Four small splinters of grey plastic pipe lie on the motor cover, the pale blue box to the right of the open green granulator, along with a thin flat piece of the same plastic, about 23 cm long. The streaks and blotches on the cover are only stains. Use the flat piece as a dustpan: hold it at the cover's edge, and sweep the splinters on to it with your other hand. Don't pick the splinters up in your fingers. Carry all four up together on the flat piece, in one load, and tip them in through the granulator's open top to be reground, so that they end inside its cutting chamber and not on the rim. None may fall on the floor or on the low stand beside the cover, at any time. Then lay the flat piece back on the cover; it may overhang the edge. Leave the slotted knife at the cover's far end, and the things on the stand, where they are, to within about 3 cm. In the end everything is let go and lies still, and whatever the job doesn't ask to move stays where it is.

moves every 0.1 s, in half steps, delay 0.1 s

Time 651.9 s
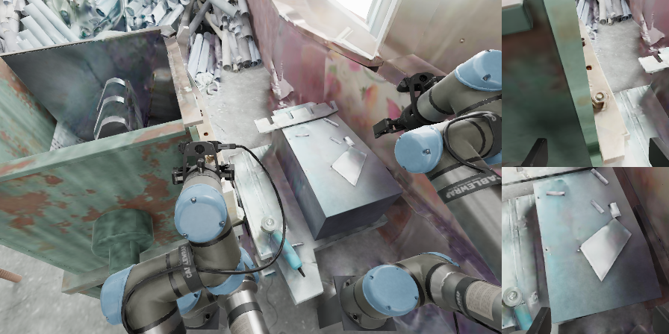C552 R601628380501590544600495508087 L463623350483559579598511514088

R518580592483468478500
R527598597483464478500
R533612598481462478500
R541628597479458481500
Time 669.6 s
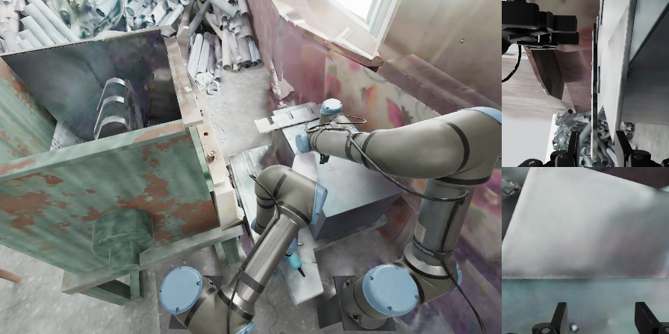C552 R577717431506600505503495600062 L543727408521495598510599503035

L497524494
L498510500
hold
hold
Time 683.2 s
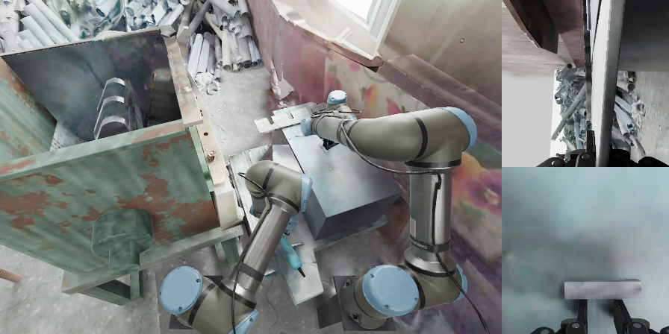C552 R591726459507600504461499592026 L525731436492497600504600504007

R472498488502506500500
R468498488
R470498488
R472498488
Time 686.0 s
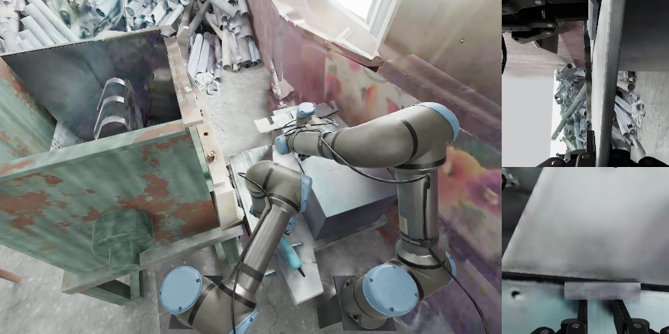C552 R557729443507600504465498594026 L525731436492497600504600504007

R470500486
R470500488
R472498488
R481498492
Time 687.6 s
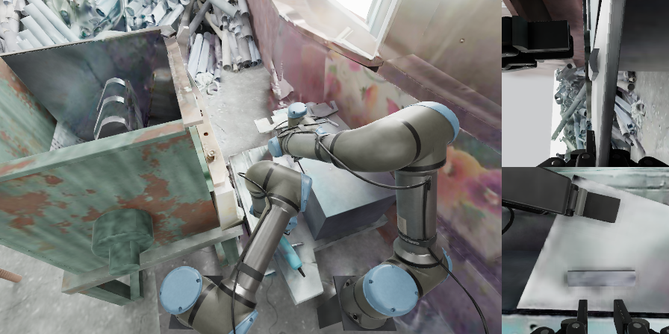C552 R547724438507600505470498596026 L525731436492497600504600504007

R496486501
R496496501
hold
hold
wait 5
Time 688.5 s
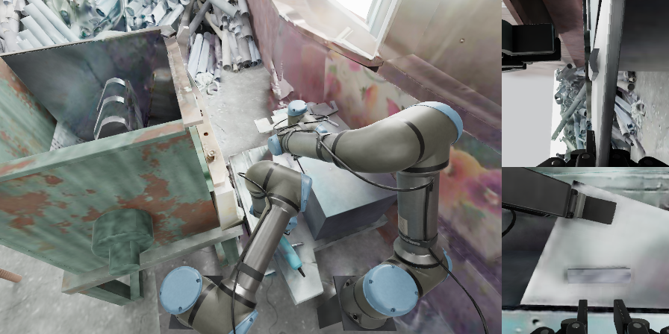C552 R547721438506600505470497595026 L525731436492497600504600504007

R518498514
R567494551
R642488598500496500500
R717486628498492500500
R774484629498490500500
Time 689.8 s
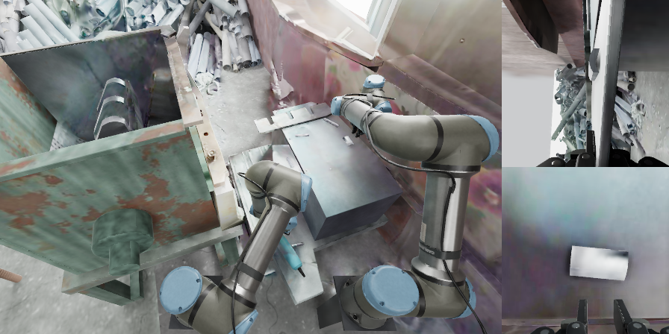C552 R630715470507600506463497593026 L525731436492497600504600504007

R502504500
R502504500
R502504500
hold
hold
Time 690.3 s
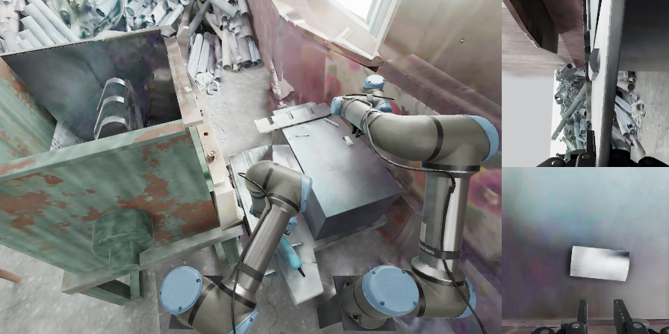C552 R630716470507600505463498593026 L525731436492497600504600504007

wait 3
R500504500
R500508498500504500500
R500516498500508500500
R501524496500512500500
R502528498500514500500
R502528498500514502500
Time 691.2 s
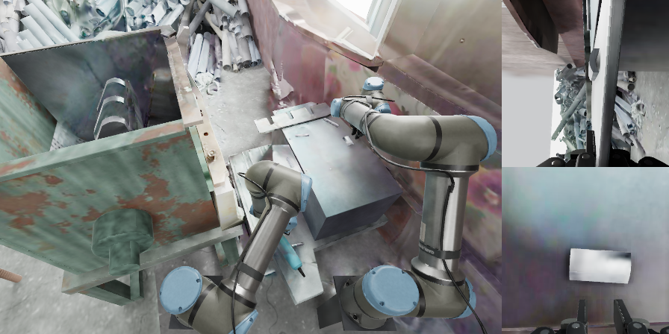C552 R630719469507600505468497595026 L525731436492497600504600504007

R502522498500512502500
R499518496500508500500
R493510495
R487508494
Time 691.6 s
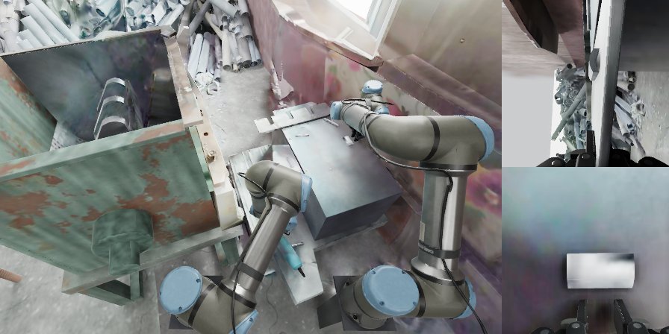C552 R630722469506600505474497596026 L525731436492497600504600504007

R479504497500492500500
R480500499500482500500
R478496499500482500500
R475496495500488500500
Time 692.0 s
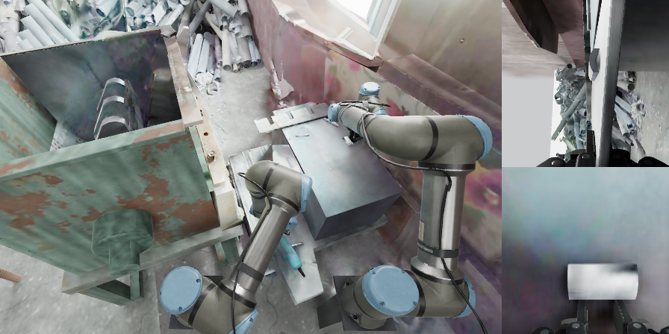C552 R627724468506600504469498595026 L525731436492497600504600504007

R473496492
R470498488
R468498486
R466498486
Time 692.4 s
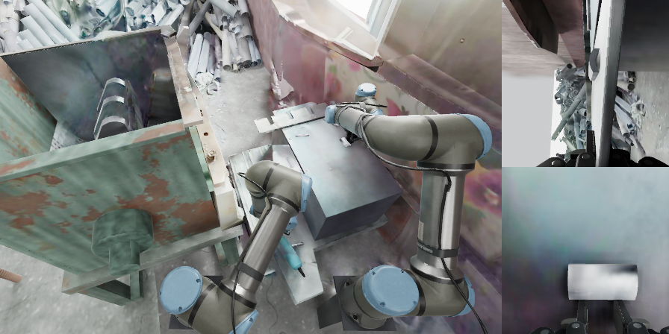C552 R623724467506600504465498594026 L525731436492497600504600504007

R466498488
R470498488
R470498488
R470498488
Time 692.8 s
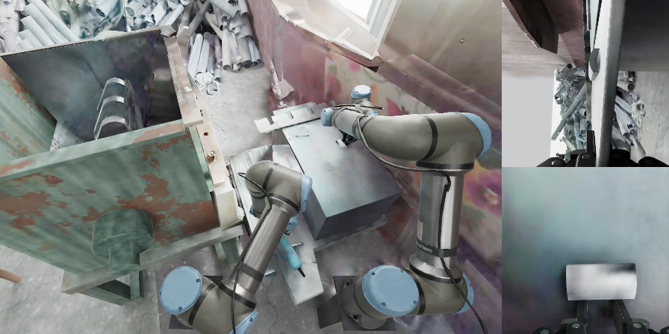C552 R617724464506600504465498594026 L525731436492497600504600504007

R466498488
R470498488
R470498488
R470498488
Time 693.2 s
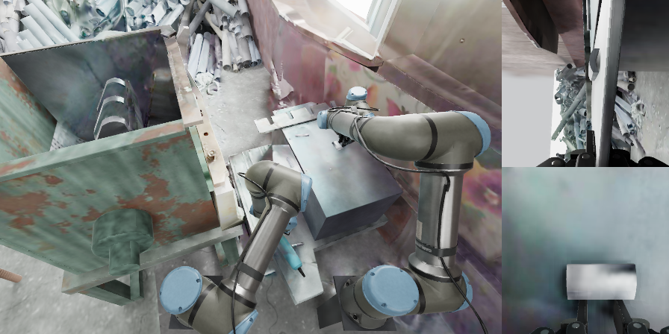C552 R612725462506600504465498594026 L525731436492497600504600504007

R468498488
R470498488
R470498488
R468498488
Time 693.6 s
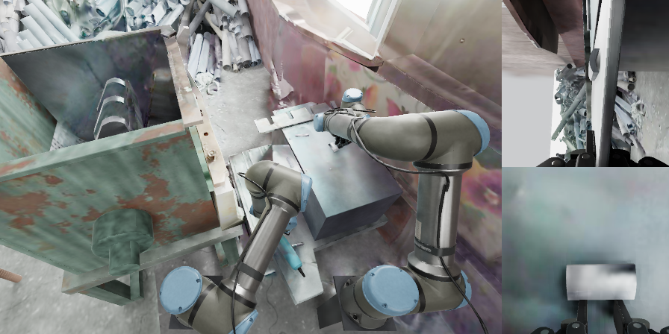C552 R607725460506600504465498594026 L525731436492497600504600504007

R468498486
R470498488
R470498488
R470498488
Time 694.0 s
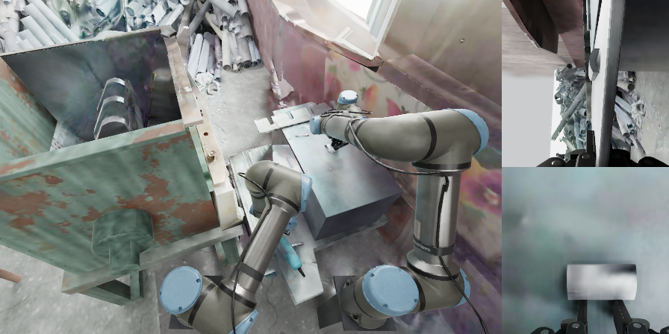C552 R602725458506600505465498594026 L525731436492497600504600504007

R468498488
R470498488
R468498488
R470498486
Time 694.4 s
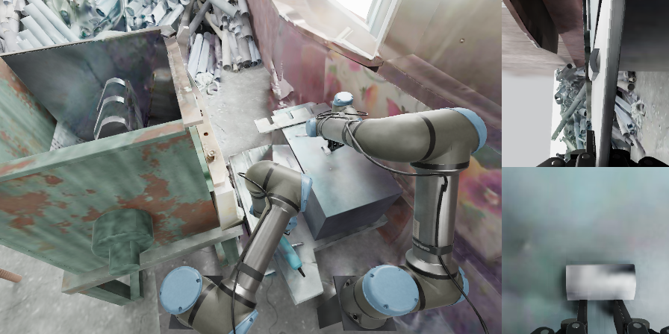C552 R596726455506600505465498594026 L525731436492497600504600504007

R468498488
R470498488
R468498488
R470498486
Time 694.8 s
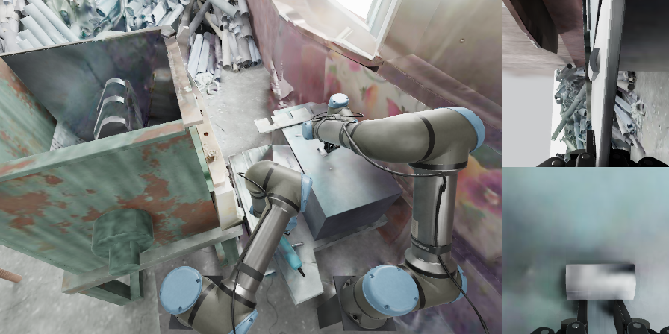C552 R592726453506600505465498594026 L525731436492497600504600504007

R470498488
R470500488
R468500488
R468500486
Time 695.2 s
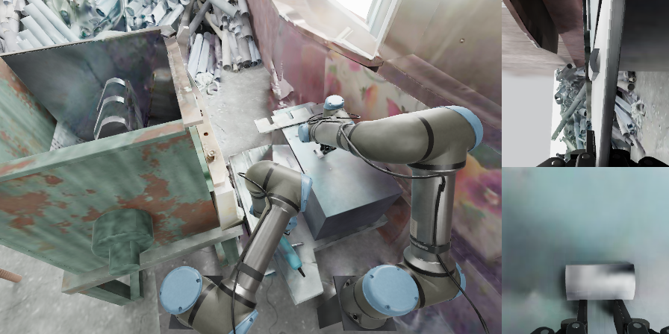C552 R586727451506600505465498594026 L525731436492497600504600504007

R470498488
R470498488
R470498488
R468498486
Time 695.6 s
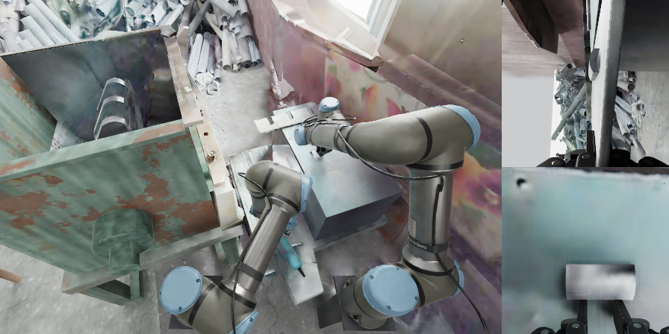C552 R581727449506600505465498594026 L525731436492497600504600504007

R470498486
R470498488
R470498488
R468498488
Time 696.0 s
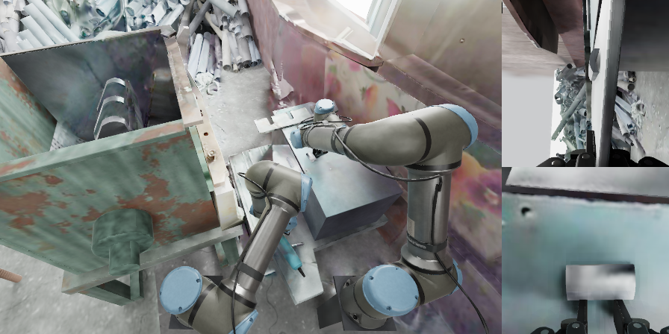C552 R575727446506600505465498594026 L525731436492497600504600504007

R468500486
R470500488
R470500488
R470498488
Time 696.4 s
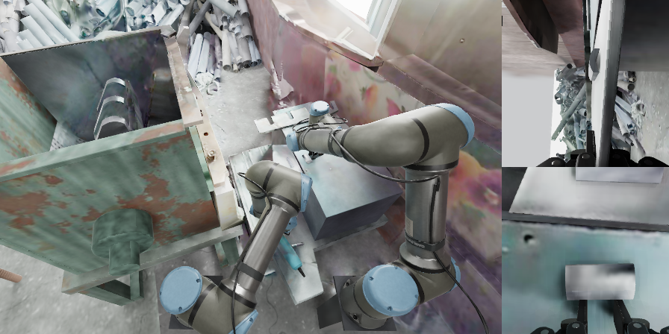C552 R570728444506600505465498594026 L525731436492497600504600504007

R468498486
R470498486
R470498486
R470500488
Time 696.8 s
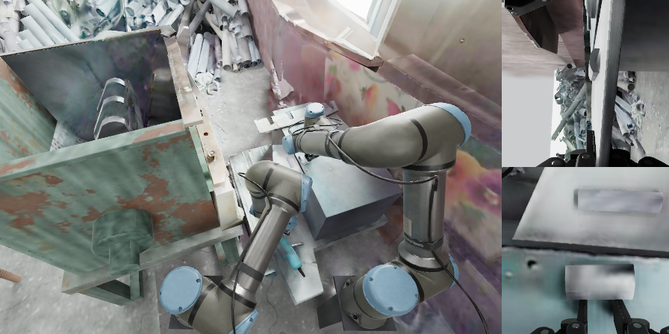C552 R565728442506600505465498594026 L525731436492497600504600504007

R470500488
R470500488
R476498489500508500500
R483498490502512500500
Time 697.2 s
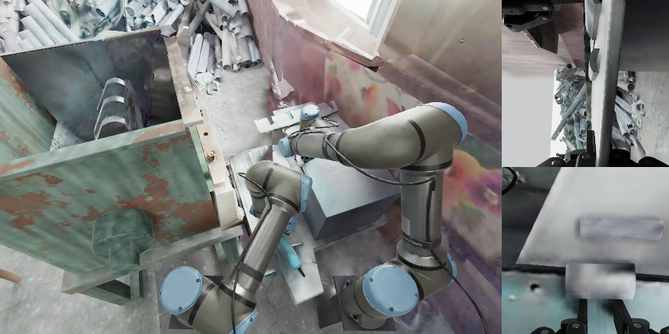C552 R560729439506600505466498594026 L525731436492497600504600504007

R480498489502512500500
R474498489
R479498493
R481498492
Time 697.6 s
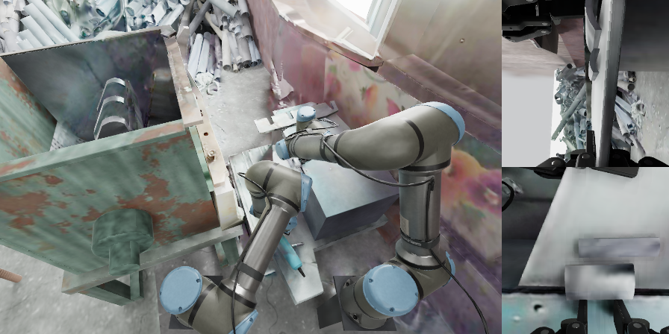C552 R556729438507600505471497596026 L525731436492497600504600504007

R481500492
R479498493
R481498494
R483500492
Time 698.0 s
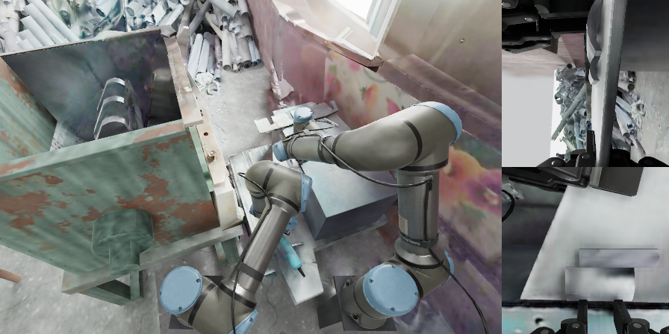C552 R553729437507600505471497596026 L525731436492497600504600503007

R487500494
R497490496
R506480501
R506470501
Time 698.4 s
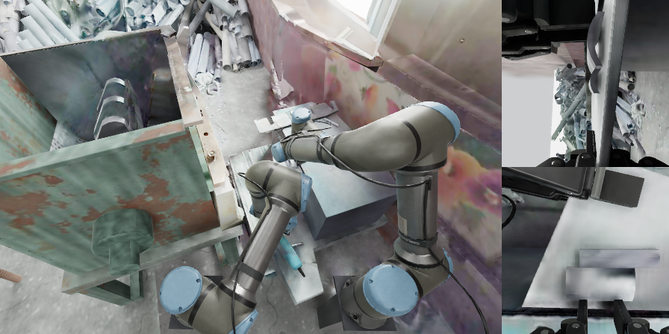C552 R552729436507600505471497596026 L525731436492497600504600503007

R502466502
R498464498
R498466498
R496476501498470498500
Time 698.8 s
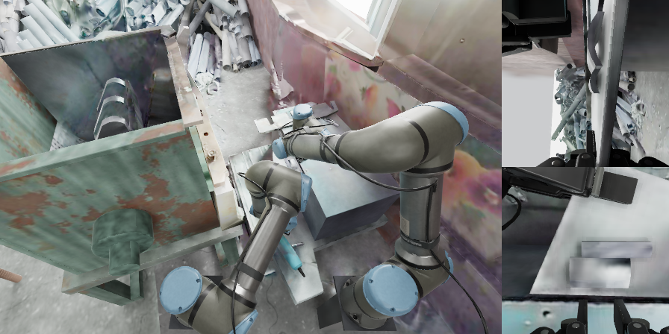C552 R552724436507600505471498596026 L525731436492497600504600504007

R496488501496440499500
R498496500496416497500
R500498500496418497500
R500496500496418497500
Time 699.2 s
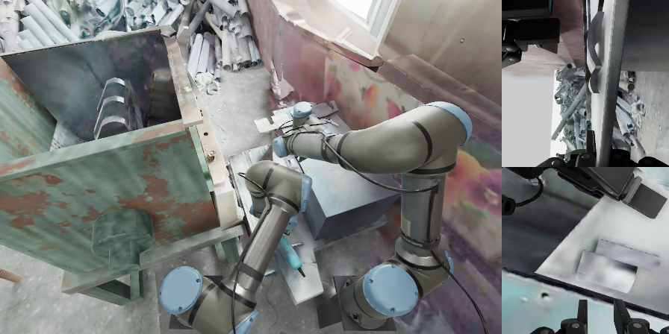C552 R552722436506600505439500579026 L525731436492497600504600504007

R498496500496418497500
R498496500498448498500
R500498500500478498500
hold
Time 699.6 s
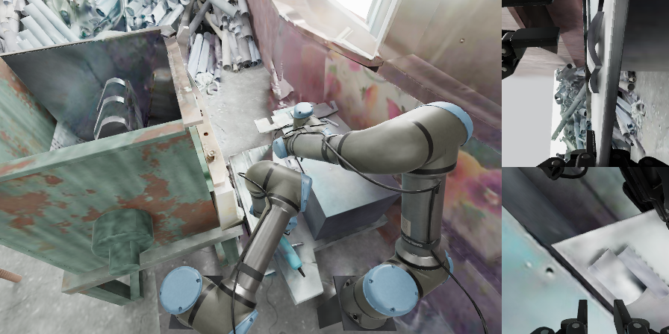C552 R552722436506600505412503548026 L525731436492497600504600504007

hold
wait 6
R499498508500498500500
R498496533498492500500
R497494567498484500500
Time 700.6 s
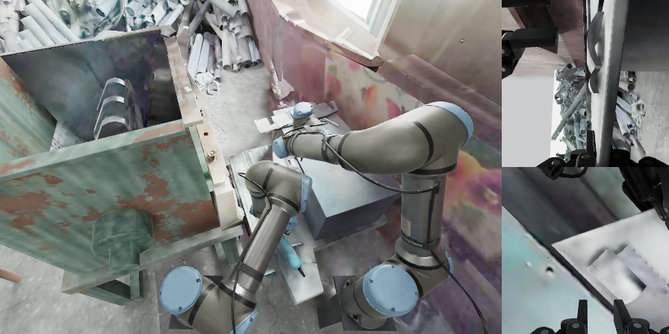C552 R552721437507600505412503547026 L525731436492497600504600504007

R499494599498476500500
R504494621498470498500
R512494636498466498500
R521498640498464498500
